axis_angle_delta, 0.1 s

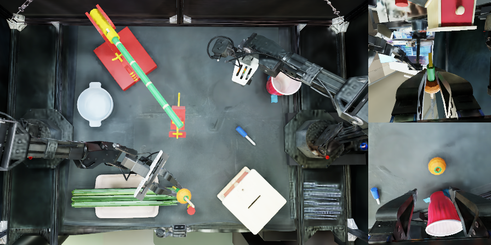R 222 -226 94, -8 -15 -99, 90 -44 0, 55. L -156 2 180, -50 -85 -18, 86 -51 1, 11. Camera -6 4 1005, 6 -2 -100, 0 -100 2

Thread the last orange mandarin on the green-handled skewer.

right position: 1.0 0.4 -0.6; rotation: 0.15 0.21 -0.97 1.9; gripper: 5.6
left position: 0.0 0.0 0.0; rotation: -0.46 0.73 0.51 0.1; gripper: 0.0
